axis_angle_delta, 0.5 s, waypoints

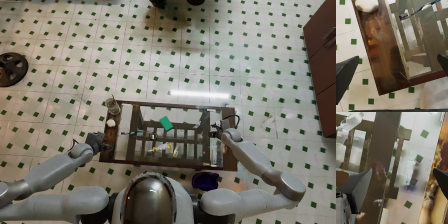R 442 -350 83, 34 6 -94, 18 -98 0, 79. L 332 327 173, 40 -12 -91, -29 -96 -1, 98. Camera 44 -40 1473, 36 0 -93, 3 -100 1

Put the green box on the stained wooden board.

right position: 4.3 19.6 0.3; rotation: 0.02 -0.02 1.00 14.6; gripper: 8.0
left position: 0.0 0.0 0.0; gripper: 9.8
